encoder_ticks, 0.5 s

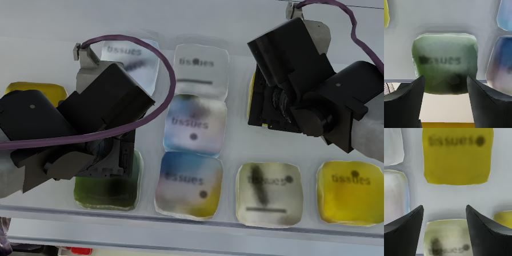R joints 36 88 61 -36 21 36, 302 -148 110, 55 -6 -83, -11 -99 -1, 55. L joints -47 83 57 -46 -18 -41, 216 124 104, 43 -1 -90, -4 -100 -1, 55. Camera 18 9 705, 39 -3 -92, 2 -100 4
2452,3052,2746,1634,2291,2463,55,1517,2987,2700,1519,1848,1580,55

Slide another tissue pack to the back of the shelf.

2394,3075,2682,1857,2323,2345,55,1534,3009,2581,1657,1859,1590,55
